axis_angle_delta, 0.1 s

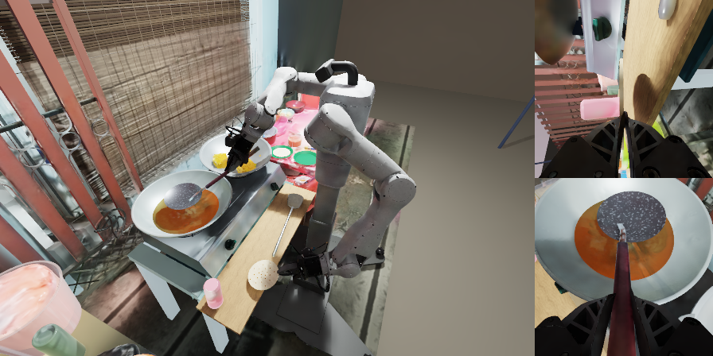R 360 254 506, 39 41 -83, 75 -66 2, 20. L 50 446 258, 86 44 -24, -22 -11 -97, 3. Camera -119 907 1103, 33 -71 -62, -91 -42 0

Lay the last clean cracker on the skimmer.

right position: -0.5 1.0 -0.4; rotation: 0.61 0.62 -0.50 3.2; gripper: 0.0
left position: 0.0 0.0 0.0; rotation: 0.51 -0.86 -0.02 0.1; gripper: 0.0
